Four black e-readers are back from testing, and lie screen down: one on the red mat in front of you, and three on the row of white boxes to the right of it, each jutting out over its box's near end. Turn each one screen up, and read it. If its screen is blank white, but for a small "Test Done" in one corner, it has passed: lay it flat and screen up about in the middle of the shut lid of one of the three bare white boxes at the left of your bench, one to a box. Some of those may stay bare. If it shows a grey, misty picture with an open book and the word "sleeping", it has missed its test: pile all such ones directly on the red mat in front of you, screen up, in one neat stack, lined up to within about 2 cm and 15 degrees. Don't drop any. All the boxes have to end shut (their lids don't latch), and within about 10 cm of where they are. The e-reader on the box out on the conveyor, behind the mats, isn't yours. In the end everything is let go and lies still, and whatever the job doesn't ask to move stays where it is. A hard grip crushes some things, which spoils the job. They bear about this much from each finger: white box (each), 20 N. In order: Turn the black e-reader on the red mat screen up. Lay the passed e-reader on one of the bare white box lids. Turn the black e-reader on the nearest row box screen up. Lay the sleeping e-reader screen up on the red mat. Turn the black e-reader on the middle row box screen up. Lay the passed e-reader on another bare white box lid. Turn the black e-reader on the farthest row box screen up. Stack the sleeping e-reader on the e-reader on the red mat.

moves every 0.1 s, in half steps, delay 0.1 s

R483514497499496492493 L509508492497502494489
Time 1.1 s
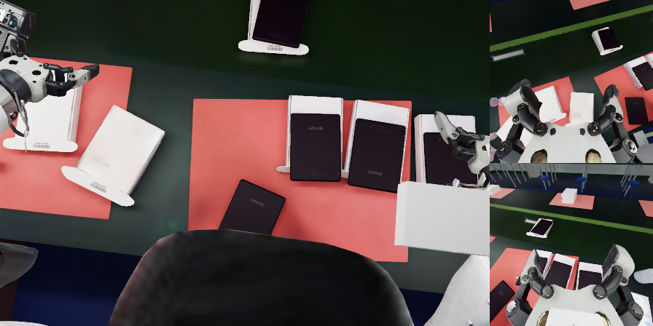C580 R596673312489525596599501512121e574701194 L429669335532558575591503458120e388678227

R468526493497492484493 L518518485494504491489
R450540490496488478483 L523524482492504489488e488494478
R443546487497486472487 L525524480492504489493e484488476
R449540488496488478492 L517522483493502493500
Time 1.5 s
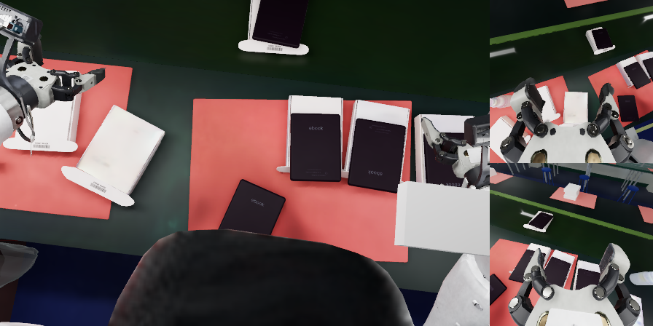C580 R590679310487528595598487517107e572700189 L433672332538558572590495456106e388678225

R449540488497488480486 L523526480492504489487
R445544489498486474487 L531530477489506486488
R449540488497486480492 L525528480492504487492e494496479
R449540488497486480487 L527528479490504488486e491492481
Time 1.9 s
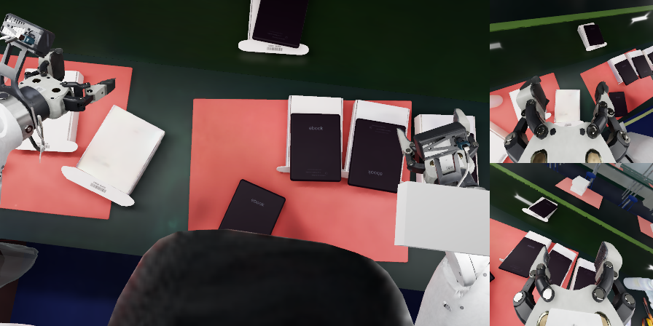C580 R581687308484532593592471526090e569699182 L437677328545559567588485454093e388679221

R447544488498484474488 L528534473486504488487
R449538488497486480492e524484464 L525528478488504490492
R451538486499484480486e535480464 L527530477488504490487
R444544481497480472487 L532534474486506486487
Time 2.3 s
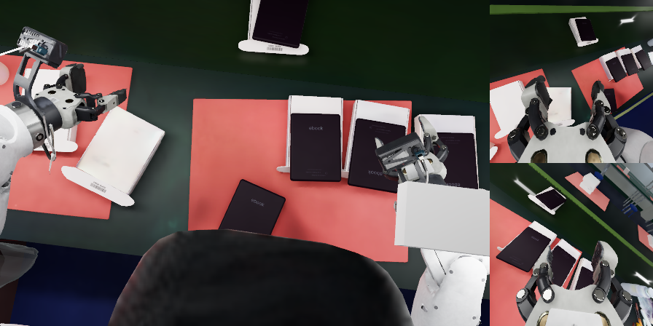C580 R572695306480536591584458535076e571697176 L443682324552560561585475453078e388679218

R455538483497484480492 L527530477488504490492e498498488
R454532481499480482486 L527532477488504490486e496496488
R449538476500476474487 L534538470484506488487
R464530482497482482492e538480484 L523528478487504492492
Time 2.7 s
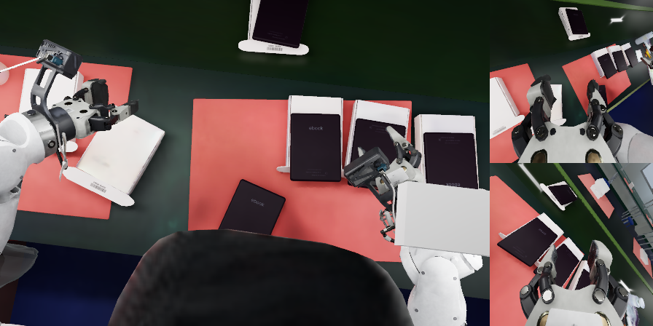C580 R563702303475540588570445545058e576694171 L449688319559560554580464453060e388679216

R464528480499480484486e542476487 L525528478487502492486
R457532475502474477487 L534536470482504489487
R449542464500470476480 L542546461478506487480
R453538463500468476487 L540546461478506487487
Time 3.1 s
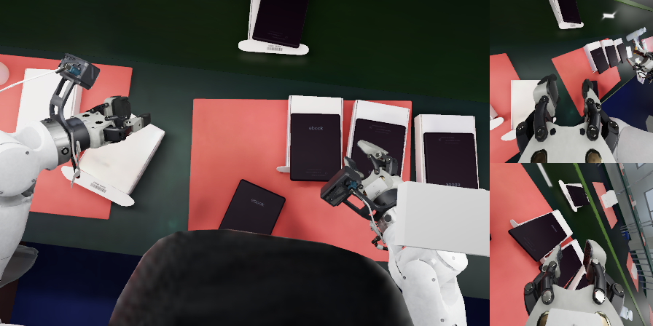C580 R555708298467544584553435555040e584689168 L455695313565562545576453455041e390681215

R455536461502466475480 L542544459478506489480e499498492
R457534461502466477486 L541546457476506490486e495496495
R461532458503466479482 L539546455477506494482
R463528460505466479489 L537546455477506494489
